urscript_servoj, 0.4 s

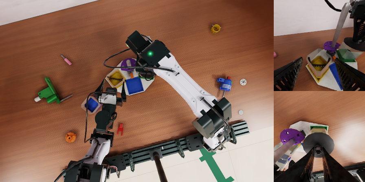R joints 26 124 112 -78 -1 47, 375 -60 117, 0 0 -100, -36 -93 0, 20. L joints -23 97 16 64 0 -1, 353 99 98, 89 -37 -26, -38 -92 1, 83. Camera 263 22 888, 4 -1 -100, -26 -97 0
servoj([0.4583, 2.1718, 1.9493, -1.3540, -0.0152, 0.8280]) # right
rq_move(202) # right
servoj([-0.4040, 1.6957, 0.2874, 1.1184, -0.0080, -0.0104]) # left
rq_move(30) # left

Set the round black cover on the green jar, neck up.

servoj([0.4555, 2.1755, 1.9408, -1.3450, -0.0142, 0.8278]) # right
rq_move(233) # right
